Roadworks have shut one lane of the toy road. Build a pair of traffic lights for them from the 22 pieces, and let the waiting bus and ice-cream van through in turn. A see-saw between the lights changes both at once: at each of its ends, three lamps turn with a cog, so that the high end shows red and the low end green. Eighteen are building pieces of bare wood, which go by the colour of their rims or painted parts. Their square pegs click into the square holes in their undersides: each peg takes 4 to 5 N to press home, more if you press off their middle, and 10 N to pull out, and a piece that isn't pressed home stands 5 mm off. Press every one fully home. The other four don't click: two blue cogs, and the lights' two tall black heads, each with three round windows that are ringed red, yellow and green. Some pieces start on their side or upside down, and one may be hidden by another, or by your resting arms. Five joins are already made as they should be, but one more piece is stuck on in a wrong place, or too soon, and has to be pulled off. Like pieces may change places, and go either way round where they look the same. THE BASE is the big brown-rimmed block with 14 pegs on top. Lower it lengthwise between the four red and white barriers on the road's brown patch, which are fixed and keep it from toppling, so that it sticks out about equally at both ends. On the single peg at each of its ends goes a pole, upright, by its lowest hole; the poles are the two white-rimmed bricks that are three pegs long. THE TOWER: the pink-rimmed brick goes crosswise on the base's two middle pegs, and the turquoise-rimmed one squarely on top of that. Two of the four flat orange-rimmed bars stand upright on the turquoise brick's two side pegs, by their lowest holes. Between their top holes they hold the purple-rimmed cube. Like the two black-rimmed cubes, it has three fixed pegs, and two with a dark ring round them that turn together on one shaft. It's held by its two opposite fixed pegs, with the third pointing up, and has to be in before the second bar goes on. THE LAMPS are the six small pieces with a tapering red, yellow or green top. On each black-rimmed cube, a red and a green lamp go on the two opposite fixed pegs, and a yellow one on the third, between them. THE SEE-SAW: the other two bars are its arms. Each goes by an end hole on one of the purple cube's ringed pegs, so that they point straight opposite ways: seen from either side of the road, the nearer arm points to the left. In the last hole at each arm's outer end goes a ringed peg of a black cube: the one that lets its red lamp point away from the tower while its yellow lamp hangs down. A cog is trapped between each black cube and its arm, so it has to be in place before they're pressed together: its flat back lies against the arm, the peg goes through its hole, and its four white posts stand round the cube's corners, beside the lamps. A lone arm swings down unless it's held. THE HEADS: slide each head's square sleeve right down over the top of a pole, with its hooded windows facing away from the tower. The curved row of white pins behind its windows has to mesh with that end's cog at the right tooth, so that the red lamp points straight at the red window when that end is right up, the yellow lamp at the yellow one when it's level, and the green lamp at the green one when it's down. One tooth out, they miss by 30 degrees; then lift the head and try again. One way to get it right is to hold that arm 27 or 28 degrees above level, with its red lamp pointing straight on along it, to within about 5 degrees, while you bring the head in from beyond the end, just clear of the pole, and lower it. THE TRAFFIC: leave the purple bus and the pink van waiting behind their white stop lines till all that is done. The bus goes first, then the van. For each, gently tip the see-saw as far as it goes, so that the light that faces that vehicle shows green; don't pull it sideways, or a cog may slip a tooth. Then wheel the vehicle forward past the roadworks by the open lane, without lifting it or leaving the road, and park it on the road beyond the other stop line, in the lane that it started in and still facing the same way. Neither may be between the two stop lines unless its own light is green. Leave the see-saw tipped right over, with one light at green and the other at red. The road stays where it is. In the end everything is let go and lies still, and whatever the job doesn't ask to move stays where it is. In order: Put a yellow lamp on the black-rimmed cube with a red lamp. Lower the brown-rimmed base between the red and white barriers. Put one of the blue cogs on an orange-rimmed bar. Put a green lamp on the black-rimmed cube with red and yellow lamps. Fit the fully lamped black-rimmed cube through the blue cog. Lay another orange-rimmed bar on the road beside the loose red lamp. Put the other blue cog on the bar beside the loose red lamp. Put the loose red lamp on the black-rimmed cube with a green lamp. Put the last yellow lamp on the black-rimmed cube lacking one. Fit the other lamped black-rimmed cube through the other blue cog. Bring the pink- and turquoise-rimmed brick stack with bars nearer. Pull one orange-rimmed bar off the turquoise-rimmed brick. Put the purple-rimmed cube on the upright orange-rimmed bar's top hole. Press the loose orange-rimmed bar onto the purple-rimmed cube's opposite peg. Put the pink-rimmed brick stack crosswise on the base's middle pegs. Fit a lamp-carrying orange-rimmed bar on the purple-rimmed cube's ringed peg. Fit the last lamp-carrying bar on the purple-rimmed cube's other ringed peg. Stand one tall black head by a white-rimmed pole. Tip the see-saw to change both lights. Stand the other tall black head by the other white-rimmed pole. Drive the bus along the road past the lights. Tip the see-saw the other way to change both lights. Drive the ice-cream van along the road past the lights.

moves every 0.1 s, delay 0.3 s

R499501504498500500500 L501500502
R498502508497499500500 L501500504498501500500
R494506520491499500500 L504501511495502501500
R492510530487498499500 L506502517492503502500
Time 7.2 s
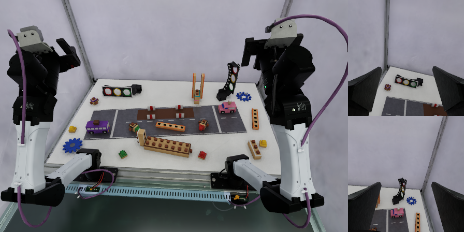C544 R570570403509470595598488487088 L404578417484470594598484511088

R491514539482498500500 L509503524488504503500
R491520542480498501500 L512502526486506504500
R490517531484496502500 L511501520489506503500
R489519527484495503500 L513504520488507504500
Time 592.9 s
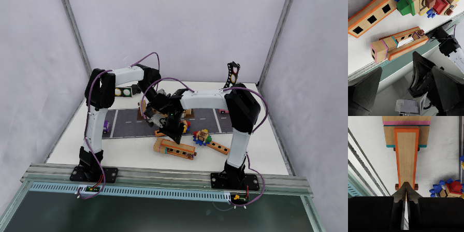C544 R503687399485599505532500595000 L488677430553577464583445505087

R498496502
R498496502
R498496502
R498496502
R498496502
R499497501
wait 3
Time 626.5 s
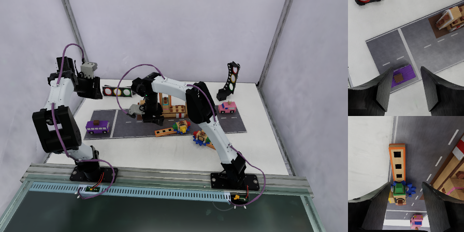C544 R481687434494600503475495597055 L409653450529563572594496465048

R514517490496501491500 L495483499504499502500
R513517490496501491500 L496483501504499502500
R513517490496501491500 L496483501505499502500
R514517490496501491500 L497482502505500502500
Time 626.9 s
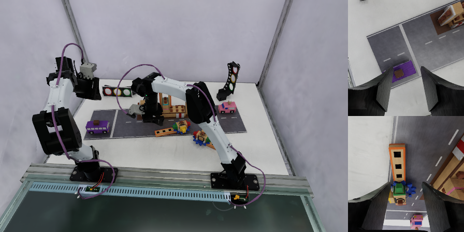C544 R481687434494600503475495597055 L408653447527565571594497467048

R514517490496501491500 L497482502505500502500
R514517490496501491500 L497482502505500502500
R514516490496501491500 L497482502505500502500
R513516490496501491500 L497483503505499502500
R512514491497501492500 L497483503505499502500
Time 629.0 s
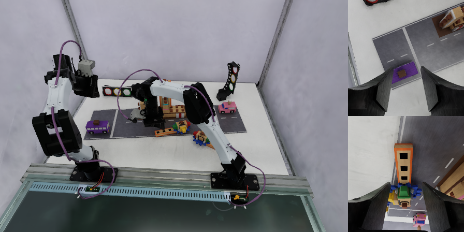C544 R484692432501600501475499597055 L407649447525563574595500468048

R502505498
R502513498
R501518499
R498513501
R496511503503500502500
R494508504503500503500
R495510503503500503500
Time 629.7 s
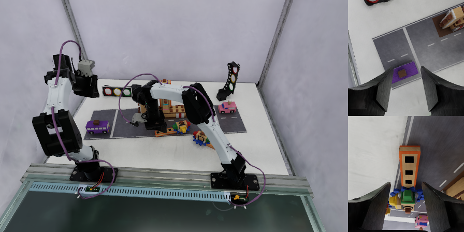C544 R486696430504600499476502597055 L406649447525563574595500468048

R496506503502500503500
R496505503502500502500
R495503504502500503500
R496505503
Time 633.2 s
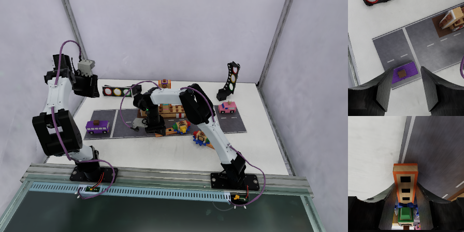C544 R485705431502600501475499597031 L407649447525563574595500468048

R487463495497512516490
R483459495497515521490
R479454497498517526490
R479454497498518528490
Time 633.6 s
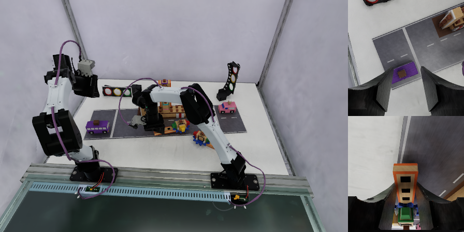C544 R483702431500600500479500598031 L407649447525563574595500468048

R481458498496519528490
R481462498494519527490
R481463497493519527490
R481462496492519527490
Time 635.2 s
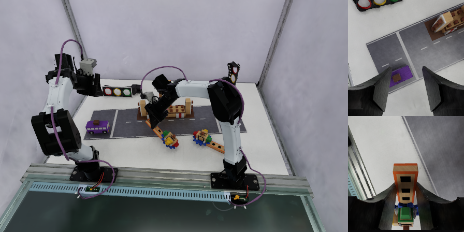C544 R473683423437578496539535585031 L411648448531560574593496464053

R491454511496509524490 L545502493494510481500
R490449512496509526490 L547503490492511480500
R491452510497507524490 L541506490492510483500
R493450511498507525490 L544506486490511482500
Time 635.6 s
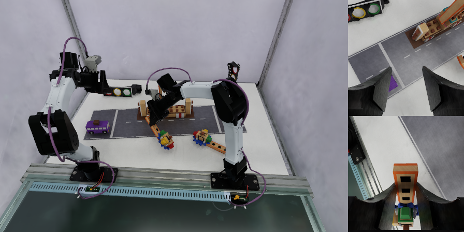C544 R472679424428569499544547576031 L422644449545554571588485456053

R493447512499507526490 L544506483489512481500
R495451510500505524490 L538507484490510484500
R496448512501505524490 L541506481488512483500
R497446513502505525490 L542504478487513482500
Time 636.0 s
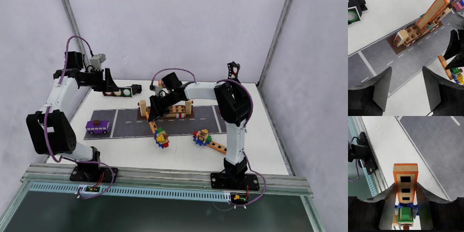C544 R470674427418558503545559567031 L434641448560547565580470447053

R498451510503504522490 L536504480488511485500
R500449509503504523490 L537504476487513485500
R501446509504503524490 L538502473485514484500
R501450507505502521490 L531505477487512487500
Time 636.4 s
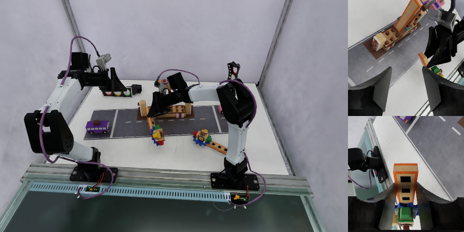C544 R470670429412548508542568561031 L443640444572541556570459442053

R504447507506502522490 L532505473485514487500
R506444506506502523490 L532503470484515486500
R510440504505502525490 L537501462481518485500
R514435503505502527490 L538500458480520485500
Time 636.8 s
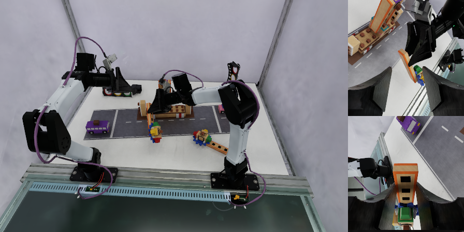C544 R470665431407536513537575555031 L454637438584534543555445437053

R518431499505501529490 L534498456479520487500
R521429494506500530490 L531498456479521488500
R525429487507499531490 L527500460480518490500
R527430483508497529490 L523504466481516493500
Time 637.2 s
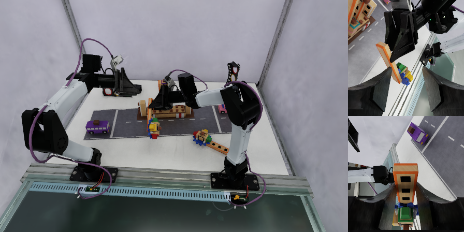C544 R472660433404524517529581550031 L462635431592528528540434436053

R523437484509497525490 L517506474484511495500
R522442483510496521490 L513507482488507497500
R520450482510496518490 L510510488490504499500
R520457481509496515490 L509511490492503500500
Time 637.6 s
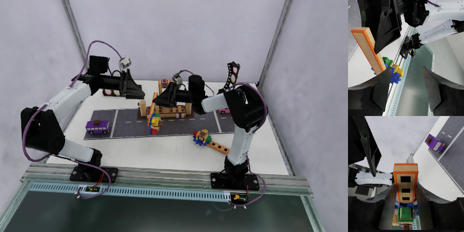C544 R478649431402502520511588546031 L471631420598520506520423440053

R519461483509497513490 L509511491492502500500
R518463485509498512490 L508513492492502501500
R515467488509499510490 L506514494492501501500
R515470489509499509490 L505513495493500502500
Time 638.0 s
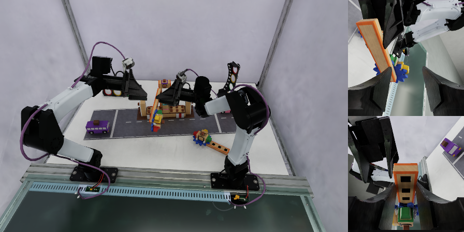C544 R481642428402489517498589546031 L474630418598517502515420442053

R514472490508499508490 L505515496493500502500
R515474489508500508490 L506516495493500503500
R515474489508500508490 L506516496493500503500
R513475490509500507490 L505516497493499503500
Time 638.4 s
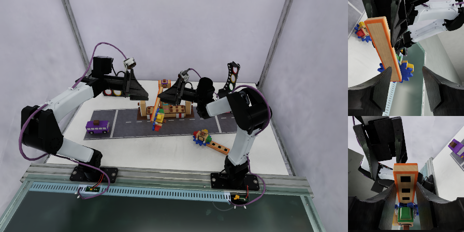C544 R483638426402484515492588546031 L475630417599516500513419442053

R512476492509500506490 L504516498494499503500
R510478494509501506490 L503516498494499503500
R510480495508501505490 L503516497494499503500
R509481495508501505490 L503516497494499503500
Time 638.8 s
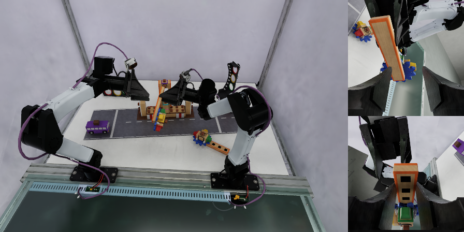C544 R485636424403481514489588546031 L476630417599516499513419442053

R509482495508501504490 L503516497494499503500
R509482496508501504490 L503516497493499503500
R509483496507501504490 L502516497493499503500
R509482496507502504490 L502514497494499502500
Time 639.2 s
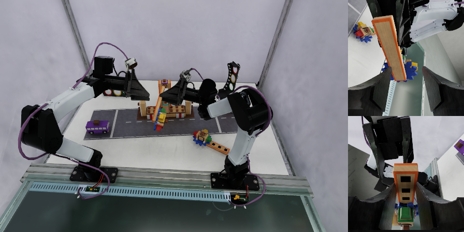C544 R485636424403480513488588547031 L476630417599516499513419442053

R509482496507502504490 L501511498495499502500
R508483496508502504490 L501510498496499502500
R508483496508502504490 L501509498496499502500
R508483497508502504490 L501509498496499502500
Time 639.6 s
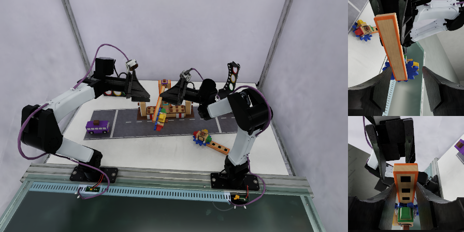C544 R485636424403480513488588547031 L476631417599517499513418444053

R508483497508502504490 L501509498496500502500
R508483497508502504490 L501509498496500502500
R508483497508502504490 L501509498496500502500
R508483497508502504490 L501508497496500502500
R508484497507502504490 L501508497496500502500
R506488497505501503490 L501508497496500502500
R503494499 L501508497496500502500
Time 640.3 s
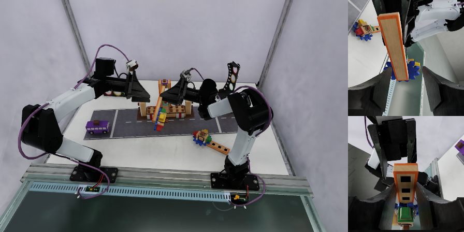C544 R485635423403479513487587548031 L477632417599517499514418444053

R500499500 L501508497496500502500
L501508497496500502500
L500508497497500502500
L500507498497499501500
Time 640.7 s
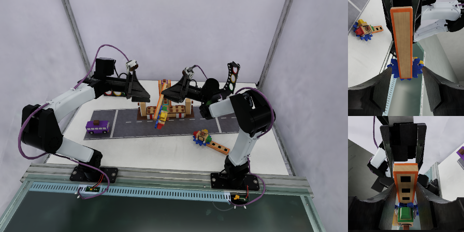C544 R487631423404475513485583553031 L477632417599517499514418444053

L500506499
L500504499
hold
hold
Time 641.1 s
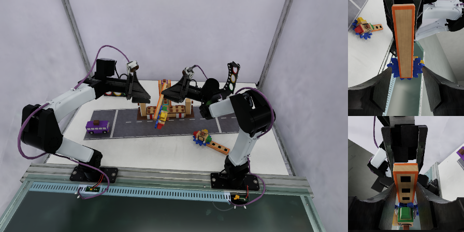C544 R487631423404475513485583553031 L477633416598518499515417446053

hold
L503501499
R500500500 L507501499
L509501500
L510500501
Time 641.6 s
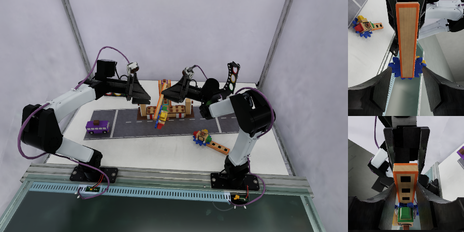C544 R487631423404475513485584553031 L477634416598519499515416447053

L510500503
L511501503
L512502504
L512503504
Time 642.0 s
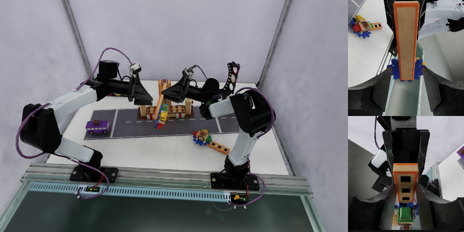C544 R487631423404475513485584553031 L479635415598519498515416447053

L512503504
L511503504500498501500
L511502504
L510501505
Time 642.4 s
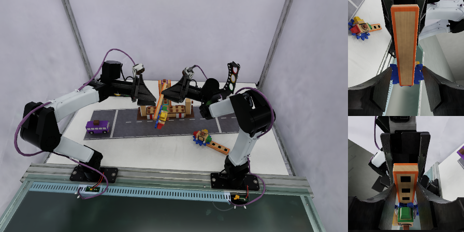C544 R487631423404475513485584553031 L483635415598519498515416447053

L508500505
L508499505
L509498504
L508498504
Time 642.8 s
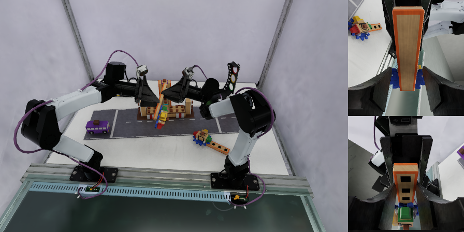C544 R487631423404475513485584553031 L486637415598520498516416448053

L506498504
L503497505
L502497504
L502497504
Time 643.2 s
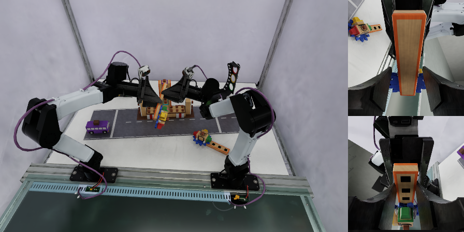C544 R487631422404475513485584552031 L488637415598520498517416448053

L502497503
L502497503
L501497503
L501497503
L501497503
L501497503
L501497503
L501497503
L501497502
L501497502
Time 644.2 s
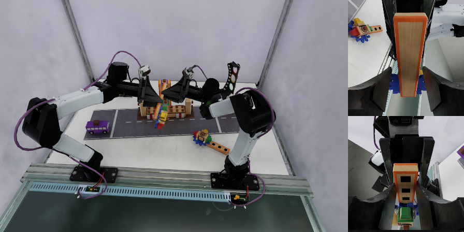C544 R487631422404475513485584552031 L488637415598520499517416448053

L500497501
L500497501
L500497501
L500498501
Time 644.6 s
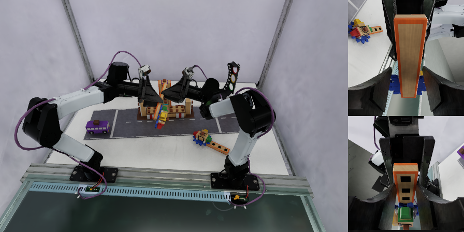C544 R487631422404475513485584552031 L489637415598520499517416448053

L500497501
L500497501
L500498501
L500498501
L500497501
L500498501
L500498501
L500498501501499499460
L500498501501499499460
L500498501501500500460
L500500502501499500470
L500500502501499500470
L500500502501499500470
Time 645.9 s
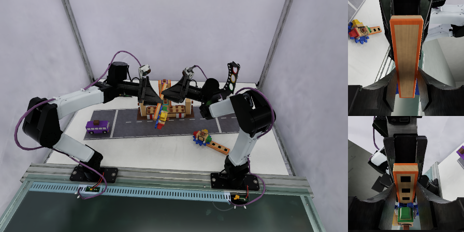C544 R487631423404476513486584552031 L489637415598519499516416448031

L500500502
L500500502
L500500502
L500500502
L500500502
L500500502
hold
R500499500501500501518
R500499500501500501518
R500499500501500501517
hold
R499502501 L499499498
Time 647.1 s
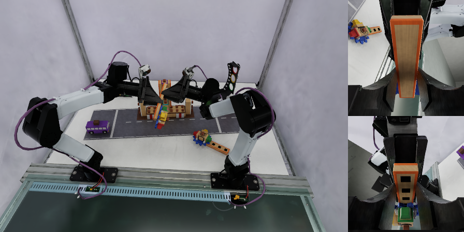C544 R487631422404475513485584552038 L489637415598519500516416448031

R499503502 L499499497
R499503502 L499499497
R504505501 L499499497
R508507500 L499499497
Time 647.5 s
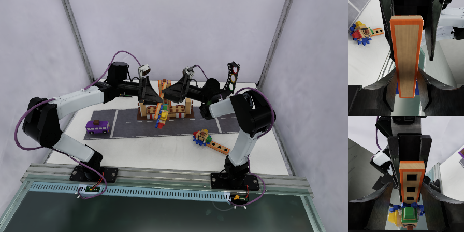C544 R487630422404474512484583553048 L489637416598520501517417448031

R518511499500500498500 L499499497
R528514497 L499499497
R534519492501500495540 L499499497
R536522485502500492540 L499499497
R533526481505501488530 L502505498501500502490
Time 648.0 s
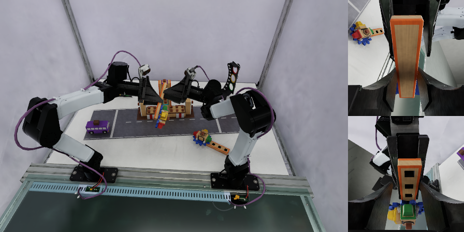C544 R490631423405474515485584552048 L489637416598520501517417447031

R530531481507502484500 L504510499503499504490
R526539487508502481500 L506524501506496509490
R524547493508502478500 L509536503509493514490
R523550498508500477500 L507547505511490519490
